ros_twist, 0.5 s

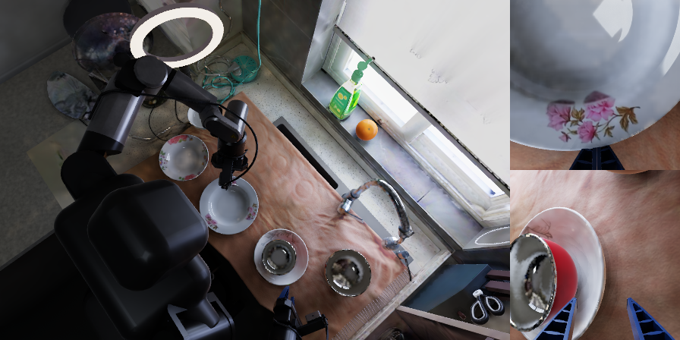R 201 -313 70, 56 37 -74, -18 -82 -54, 40. L 294 125 27, -30 -19 -93, -71 70 9, 0. Camera 167 -181 1129, 19 23 -96, 78 -63 0

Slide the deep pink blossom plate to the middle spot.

right_twist: {linear: {x: 0.000, y: 0.000, z: 0.000}, angular: {x: 0.00, y: 0.00, z: 0.00}}
right_gripper: {position: 0.040}
left_twist: {linear: {x: 0.000, y: 0.001, z: 0.062}, angular: {x: 0.00, y: 0.00, z: 0.00}}
left_gripper: {position: 0.000}
